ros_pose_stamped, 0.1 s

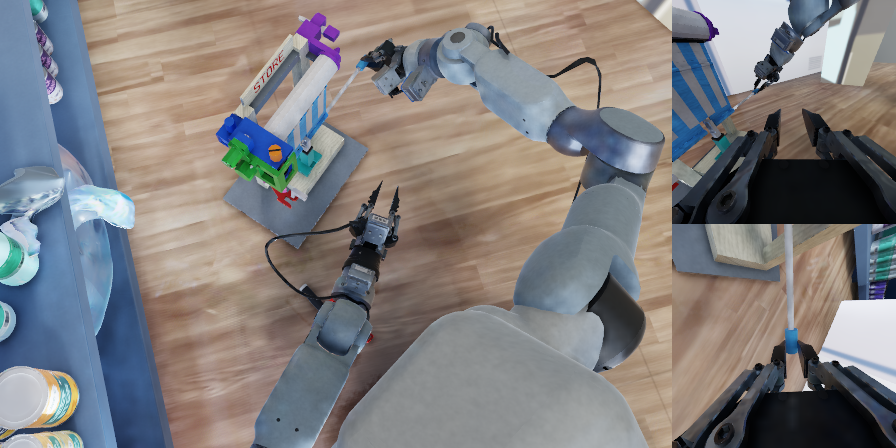R 572 -526 168, 68 10 -73, 72 12 68, 17. L 328 -323 241, 43 -89 -18, -90 -42 -5, 30. Camera 116 44 1433, 19 -20 -96, -72 -69 0
right_pose: {position: {x: 0.5723, y: -0.5264, z: 0.1685}, orientation: {x: 0.601, y: 0.709, z: 0.278, w: 0.242}}
right_gripper: {position: 0.0166}
left_pose: {position: {x: 0.3279, y: -0.3234, z: 0.2409}, orientation: {x: 0.640, y: -0.427, z: 0.550, w: 0.326}}
left_gripper: {position: 0.0302}

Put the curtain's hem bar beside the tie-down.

right_pose: {position: {x: 0.5696, y: -0.5182, z: 0.1696}, orientation: {x: 0.598, y: 0.712, z: 0.277, w: 0.243}}
right_gripper: {position: 0.0000}
left_pose: {position: {x: 0.3280, y: -0.3233, z: 0.2408}, orientation: {x: 0.640, y: -0.427, z: 0.550, w: 0.326}}
